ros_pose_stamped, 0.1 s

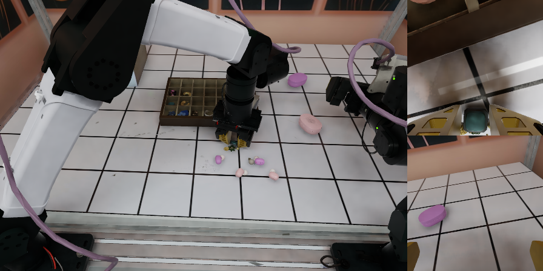R 362 -337 101, 97 -11 -23, -13 -98 -11, 93. L 267 -52 12, 1 0 -100, -32 -95 0, 18. Camera -151 4 468, 69 3 -72, 3 -100 -1
right_pose: {position: {x: 0.3617, y: -0.3373, z: 0.1006}, orientation: {x: -0.778, y: 0.087, z: -0.622, w: 0.001}}
right_gripper: {position: 0.0930}
left_pose: {position: {x: 0.2669, y: -0.0516, z: 0.0124}, orientation: {x: 0.987, y: -0.160, z: 0.003, w: 0.002}}
left_gripper: {position: 0.0180}

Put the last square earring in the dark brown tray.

right_pose: {position: {x: 0.3617, y: -0.3372, z: 0.1006}, orientation: {x: -0.777, y: 0.087, z: -0.623, w: 0.001}}
left_pose: {position: {x: 0.2650, y: -0.0506, z: 0.0610}, orientation: {x: 0.987, y: -0.160, z: 0.002, w: 0.002}}
left_gripper: {position: 0.0166}
